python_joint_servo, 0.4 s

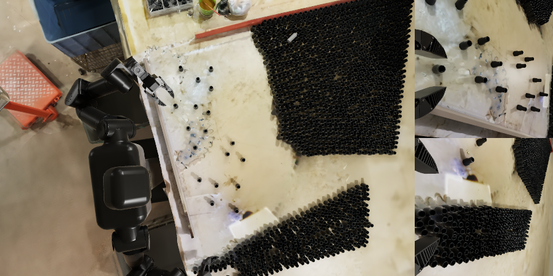R joints 8 -36 -48 -142 7 82 83, 370 -451 142, 76 29 -58, 36 -93 0, 94. L joints 45 28 74 -151 19 44 -91, 215 356 111, 44 -57 -70, -82 -57 -4, 47. Camera 365 84 1476, 1 4 -100, 99 -15 0
right.servo_j([0.146, -0.628, -0.846, -2.484, 0.127, 1.436, 1.444])
right.gripper.move(0.094)
left.servo_j([0.788, 0.483, 1.284, -2.634, 0.333, 0.759, -1.580])
left.gripper.move(0.047)

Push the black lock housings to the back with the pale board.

left.servo_j([0.914, 0.568, 1.231, -2.865, 0.362, 0.753, -1.552])
left.gripper.move(0.046)
